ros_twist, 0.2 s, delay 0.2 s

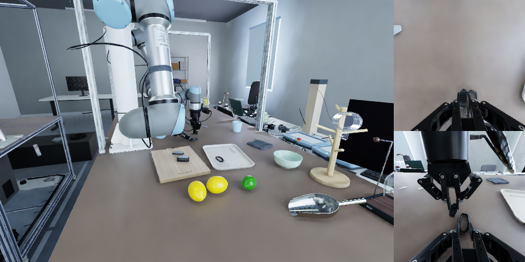R 383 -65 16, 81 12 -57, 14 -99 -1, 29. L 434 -27 45, 0 0 -100, 16 -99 0, 21. Camera 49 -1247 464, 29 91 -31, 95 -31 0

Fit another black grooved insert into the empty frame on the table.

right_twist: {linear: {x: 0.000, y: 0.000, z: 0.000}, angular: {x: 0.00, y: 0.00, z: 0.00}}
right_gripper: {position: 0.000}
left_twist: {linear: {x: -0.014, y: -0.025, z: -0.009}, angular: {x: 0.00, y: 0.00, z: 0.00}}
left_gripper: {position: 0.000}
